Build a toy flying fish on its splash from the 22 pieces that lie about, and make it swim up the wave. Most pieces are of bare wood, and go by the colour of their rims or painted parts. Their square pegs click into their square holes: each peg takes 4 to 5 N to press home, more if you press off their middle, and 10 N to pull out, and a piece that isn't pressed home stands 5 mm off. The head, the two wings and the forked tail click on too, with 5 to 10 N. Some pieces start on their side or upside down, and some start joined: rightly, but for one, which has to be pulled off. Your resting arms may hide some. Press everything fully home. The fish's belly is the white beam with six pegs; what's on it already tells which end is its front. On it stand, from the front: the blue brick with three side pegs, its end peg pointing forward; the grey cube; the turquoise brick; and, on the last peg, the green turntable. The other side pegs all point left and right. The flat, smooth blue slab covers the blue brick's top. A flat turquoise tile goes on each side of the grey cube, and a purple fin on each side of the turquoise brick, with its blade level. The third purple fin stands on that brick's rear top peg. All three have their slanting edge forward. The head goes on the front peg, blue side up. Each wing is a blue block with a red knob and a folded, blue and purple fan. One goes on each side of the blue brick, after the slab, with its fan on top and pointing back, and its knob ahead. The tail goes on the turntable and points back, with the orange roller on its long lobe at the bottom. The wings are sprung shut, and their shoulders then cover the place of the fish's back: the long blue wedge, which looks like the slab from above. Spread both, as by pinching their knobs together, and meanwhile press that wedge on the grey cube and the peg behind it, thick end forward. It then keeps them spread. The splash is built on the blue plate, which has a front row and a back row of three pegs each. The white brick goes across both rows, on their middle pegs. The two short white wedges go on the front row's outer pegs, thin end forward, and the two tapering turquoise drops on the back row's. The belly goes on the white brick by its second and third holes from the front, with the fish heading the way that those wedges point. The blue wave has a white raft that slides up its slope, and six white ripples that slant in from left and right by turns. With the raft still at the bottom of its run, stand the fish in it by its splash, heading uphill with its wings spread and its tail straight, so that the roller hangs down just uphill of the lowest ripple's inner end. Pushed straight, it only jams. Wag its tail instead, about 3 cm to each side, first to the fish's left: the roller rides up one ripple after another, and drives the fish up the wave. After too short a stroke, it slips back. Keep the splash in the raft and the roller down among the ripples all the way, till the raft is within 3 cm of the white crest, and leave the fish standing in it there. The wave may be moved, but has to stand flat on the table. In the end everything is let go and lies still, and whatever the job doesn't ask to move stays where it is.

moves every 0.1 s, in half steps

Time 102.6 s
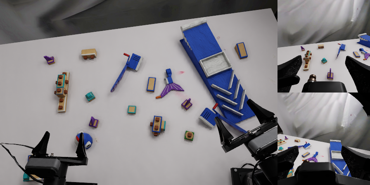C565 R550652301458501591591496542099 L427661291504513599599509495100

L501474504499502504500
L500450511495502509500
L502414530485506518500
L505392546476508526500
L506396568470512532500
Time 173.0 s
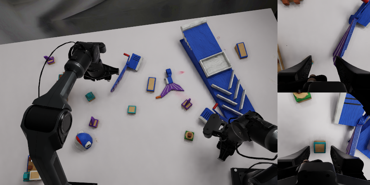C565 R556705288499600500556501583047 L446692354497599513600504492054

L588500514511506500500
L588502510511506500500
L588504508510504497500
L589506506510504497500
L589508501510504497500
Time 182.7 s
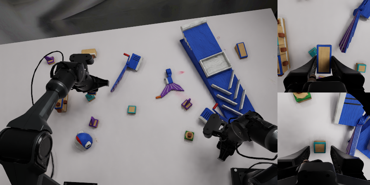C565 R556705288499600500556501583047 L435689343500597525600502495031

L444488485501498498490
L436490482501496498490
L427490479
L445490483
L447492483501498498490
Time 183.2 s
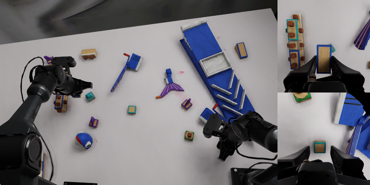C565 R556705288499600500556501583047 L422687340499597525600501498031

L438494483501498498490
L429496479500498500490
L447496483
L453502483501498498490
L457504485
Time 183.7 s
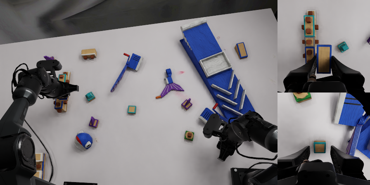C565 R556705288499600500556501583047 L409688337498597525600502500031

L460506486501498498490
L462506489
L472506490
L477506492
L484506492
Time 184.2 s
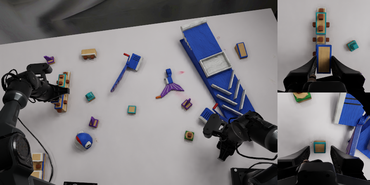C565 R556705288499600500556501583047 L401688336498597525600502502031

L491510495
L495516496
L499522496
L499524496
L502520494
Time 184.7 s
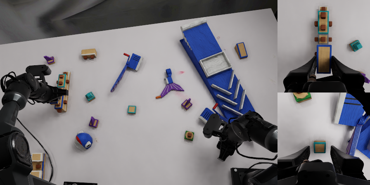C565 R556705288499600500556501583047 L399691336498597526600502501031

L503512497
L505508498
L505506498
L505506498
L505506498
L505506498
L503506497
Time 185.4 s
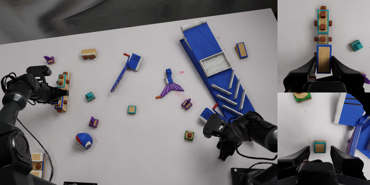C565 R556705288499600500556501583047 L399691335498597526600501501031

L503504497
hold
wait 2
L497504497502498501490
L493508495
L493512495
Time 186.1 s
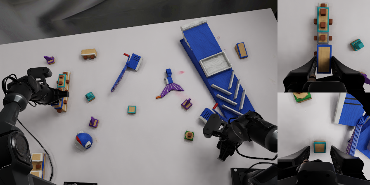C565 R556705288499600500556501583047 L399693335498597526600501502031

L494512498
L497514501
L499516502
L500514500
L500512500
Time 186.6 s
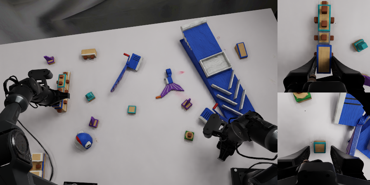C565 R556705288499600500556501583047 L399695335498597526600501502031

L500510500
L500510500
L500508500
L500504500
hold
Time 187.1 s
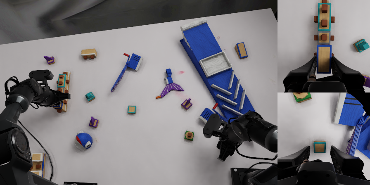C565 R556705288499600500556501583047 L398697335498596526600501502031

hold
L501506498499498497490
L501510496
L502514494496500499490
L503518492
L503520492
L501524490494500498490
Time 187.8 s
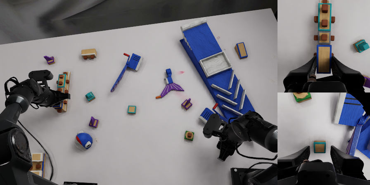C565 R556705288499600500556501583047 L398697335499596527600501503031

L502526488492500497490
L504530489492500497490
L505532487491500497490
L505536485491500497490
L507540481489500496490
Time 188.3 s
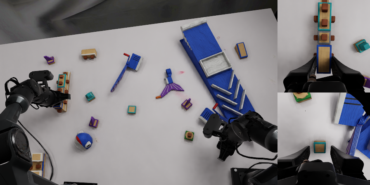C565 R556705288499600500556501583047 L398698335499596526600501502031

L505542479489500496490
L507542479487500495490
L507540479486500497490
L507538479488500498490
L505534480489500496490
L502528484491500497490
L503526486492500499490
L505528485490500499490
L505528485491500497490
L503528484490500499490
L503528484490500499490
L503528484491500497490
L502528484491500497490
L503528484490500499490
L505528485490500499490
L505528485491500497490
L503528484490500499490
L503528484490500499490
L503528484491500497490
L502528484491500497490
L503528484490500499490
L505528485490500499490
L502520488494500500490
L501512492
L499506496497500501490
L496498499
L496500499500500500515
L499502497498500499515
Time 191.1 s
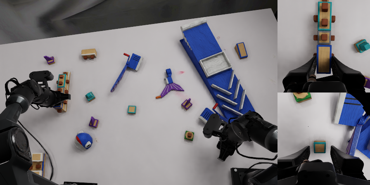C565 R556705288499600500556501583047 L398698335499596527600500502032

L499502497497500501512
hold
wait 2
L498488495
L498476493
L499466491
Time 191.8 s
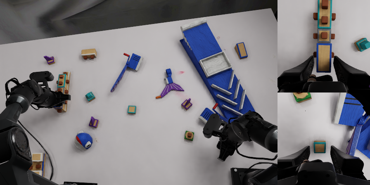C565 R556705288499600500556501583047 L398699334499597525600500502044

L499456491
L507454498501508503500
L516458503499516504500
L526460509496528505500
L540462514494540506500
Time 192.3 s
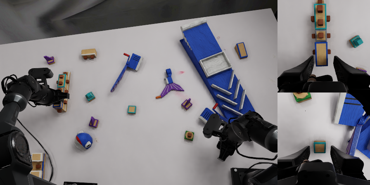C565 R556705288499600500556501583047 L400693333500597523600501497044

L548468515492546506500
L548476513491548507500
L548488513489548507500
L549496511489548507500
L547502512487548506500
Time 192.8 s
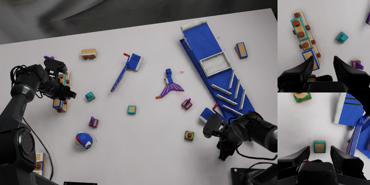C565 R556705288499600500556501583047 L410689337503599516593503464044

L547504512487548506500
L547504512489546507500
L547506510489546507500
L549510511489548507500
L547514510487548506500
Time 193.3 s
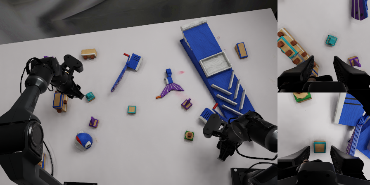C565 R556705288499600500556501583047 L419691340503600508577503437044

L532510507492534506500
L526512505492528504500
L524512504494524504500
L523512506494524504500
L522512504494522504500
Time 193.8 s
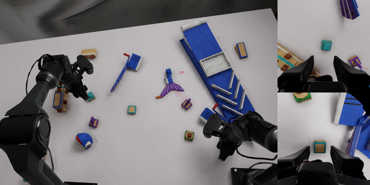C565 R556705288499600500556501583047 L424695342502600504565502424044

L518508504495518502500
L516508503495516502500
L514508503497514501500
L515508501497514501500
L515508501497514501500
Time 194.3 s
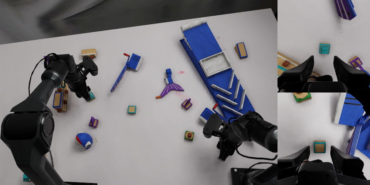C565 R556705288499600500556501583047 L426697342501600501558500419044

L510504501497510501500
L508500503499506502500
L506496502
L506496502
L504496501
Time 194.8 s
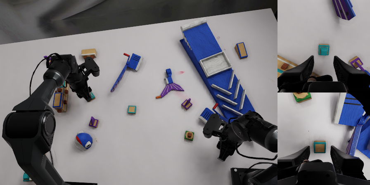C565 R556705288499600500556501583047 L427698342500600500556500417044

L504496501
L504496501
L504496501
L504496501
L504496501
L504496501
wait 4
L501514498
L501528498
L501532498498502499500
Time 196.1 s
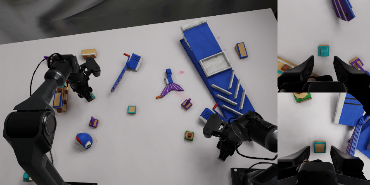C565 R556705288499600500556501583047 L427698342500600501556500417044

L501536498
L501532498
L500528500
L501522498
L501522498499502502500
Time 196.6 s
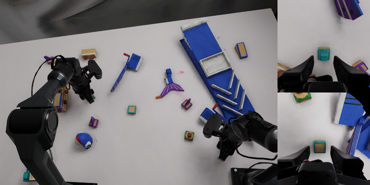C565 R556705288499600500556501583047 L427704342500600500555500417044

L501522498
L501520498
L499518497
L499516497
L499514497
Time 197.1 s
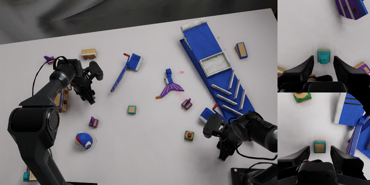C565 R556705288499600500556501583047 L428706342500600499554500416044

L499512497
L499510496
L499508496
L499508497
L501506498
L499506497
L499506497
L499506497
L499506497
L499506497
L499506497
L499506497
L501506498
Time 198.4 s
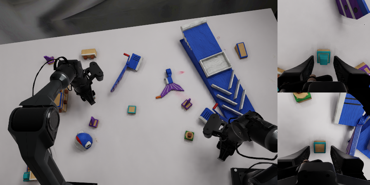C565 R556705288499600500556501583047 L428707342500600499554500416044

L501504498
hold
hold
hold
L500502500500500500460
L500502500500500500460
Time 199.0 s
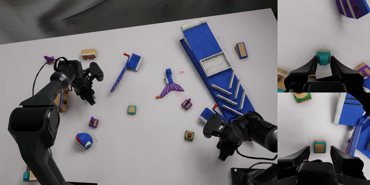C565 R556705288499600500556501583047 L428707342500600499554500416024

L500502500500500500471
L500500500500500500481
L500500500500500500481
L501500498500500500481
L501486498
L501470498
L501458498
L500446500
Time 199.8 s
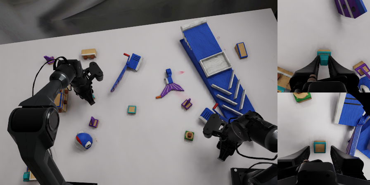C565 R556705288499600500556501583047 L428705342500600499554499416019

L493448495503492499490
L487456489503482499490
L476462477503466499490
L468464463500456500490
L462466457500448500490
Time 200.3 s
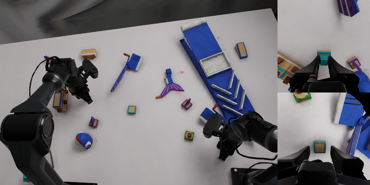C565 R556705288499600500556501583047 L425699338499600500567500426019

L460466456500446500490
L460468456501446498490
L460470456501446498490
L463474455501446498490
L463476455500446500490
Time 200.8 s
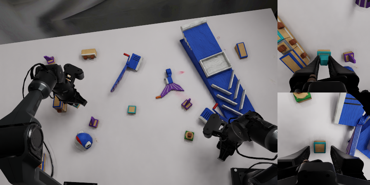C565 R556705288499600500556501583047 L417694330499600500589500454019

L465476456500446500490
L462478457501446498490
L462478457501446498490
L462480457501446498490
L465482456501446498490
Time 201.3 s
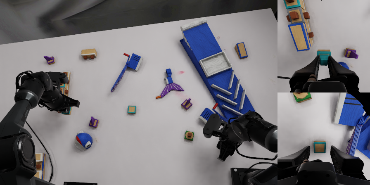C565 R556705288499600500556501583047 L411692322499600499599501484019

L465482456500446500490
L465482456500446500490
L465484456503446499490
L465484456503446499490
L465484456503446499490
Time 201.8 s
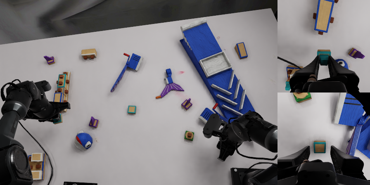C565 R556705288499600500556501583047 L403690312500600499597501524019

L464484458502446501490
L464484458502446501490
L464486458500446500490
L464486458501446498490
L465488456501448498490
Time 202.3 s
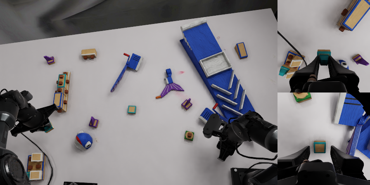C565 R556705288499600500556501583047 L396688305500600499584501554019

L465488454500448500490
L465488454500446500490
L467488455500446500490
L465490454502446501490
L467490455502448501490
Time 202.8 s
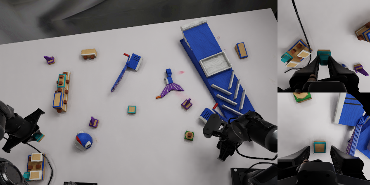C565 R556705288499600500556501583047 L388687296500600499557501582019

L465492454500448500490
L465494456502448501490
L465496456502446501490
L465498456502446501490
L464500458502446501490
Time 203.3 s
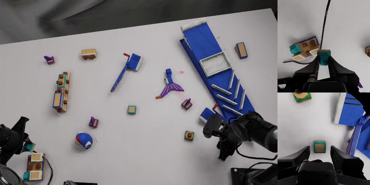C565 R556705288499600500556501583047 L381688287501600498524501597019

L466500458502450501490
L476498472501464503490
L478502478501470503490
L479504480501472503490
L479506480501474503490
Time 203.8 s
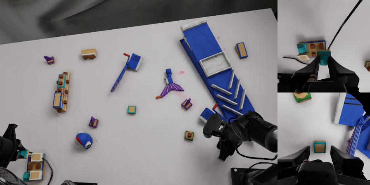C565 R556705288499600500556501583047 L377689281501600499500501600019

L483508481502476501490
L486506485502482501490
L491510490500488500490
L494514494500490500490
L496518494500492500490
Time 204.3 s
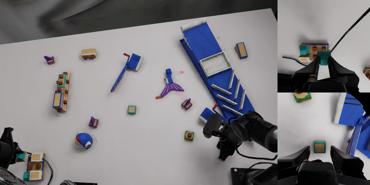C565 R556705288499600500556501583047 L375691279500600499492501600019

L495518496500494500490
L497510497
L497506497
L497502497
L497500497
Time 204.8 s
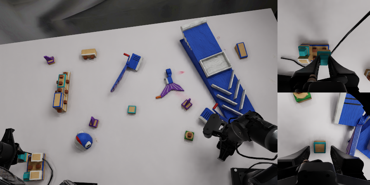C565 R556705288499600500556501583047 L375692279500600499491501600019

hold
hold
hold
hold
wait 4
L501512504
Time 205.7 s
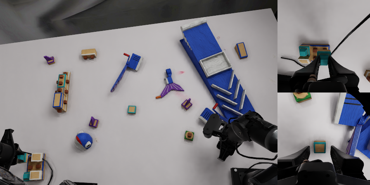C565 R556705288499600500556501583047 L374693279500600499489501599019

L504522508501500498490
L504522508
L505520504
L505516504
L508516503
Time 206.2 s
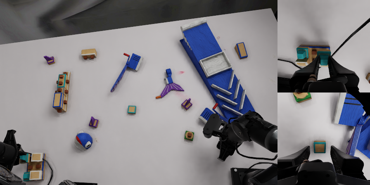C565 R556705288499600500556501583047 L374696279501600499488501599019

L509514503
L509516505
L507518505
L505520504
L505514504
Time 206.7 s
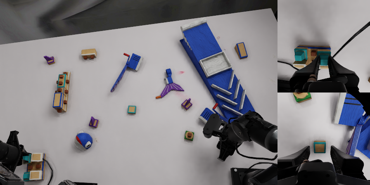C565 R556705288499600500556501583047 L375699279501600499488501599019

L505508504
L505504504
L505502504
L505502504
L505502504
L505502504
L505502504
L503502503
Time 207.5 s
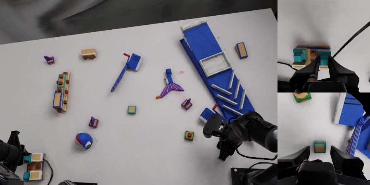C565 R556705288499600500556501583047 L375700279501600499489501599019

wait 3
L503502503503502499490
L505504504
L505508504
L503508503
L501508503
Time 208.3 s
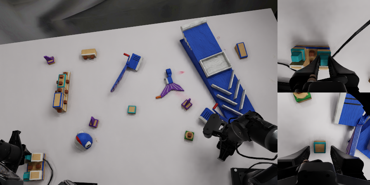C565 R556705288499600500556501583047 L376701280501600500488500599019

L502510501
L502506501
L502504501
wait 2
L503506499500504500490
L503510499
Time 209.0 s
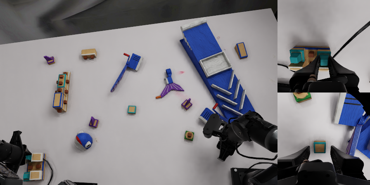C565 R556705288499600500556501583047 L376702280501600500489500599019

L503512497
L505514498498504499490
L505516498
L506516496
L506514496
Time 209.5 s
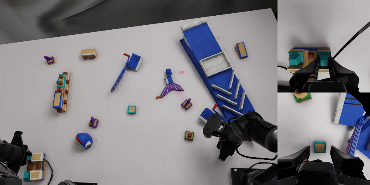C565 R556705288499600500556501583047 L376703280500600500490500599019

L506512496
L506512496
L506512496
L506512496
L506512496
L506512496
L506512496
L506512496
L506512496
L506512496
L506512496
L506512496
L503506497497502501490
L498498499
L500500500499500502516
L500500500500500500516
L501500498500500500512
hold
